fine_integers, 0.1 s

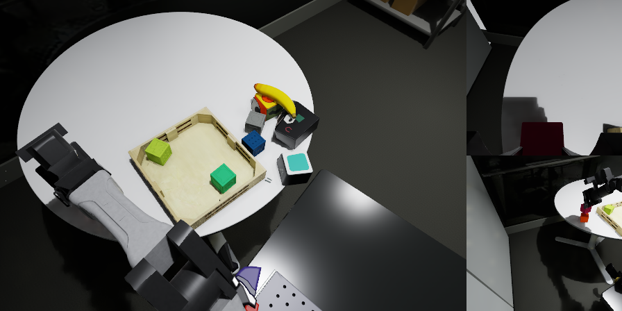R 628 13 120, 72 1 -69, 2 -100 0, 42. Camera 160 12 767, 33 -39 -86, -75 -66 1
62837,1255,11970,-28790,-204,-12324,4234

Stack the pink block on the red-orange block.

62583,1138,9998,-29020,-196,-11869,3843
